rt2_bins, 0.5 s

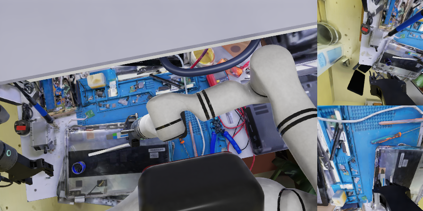R 205 105 38, 3 34 -94, -100 5 -2, 26. L 134 344 156, -38 -6 -92, 18 -98 -1, 53. Camera 147 22 850, 15 -3 -99, -19 -98 0

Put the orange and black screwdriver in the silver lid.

0 128 130 155 129 128 128 154 128 128 128 128 128 128 41
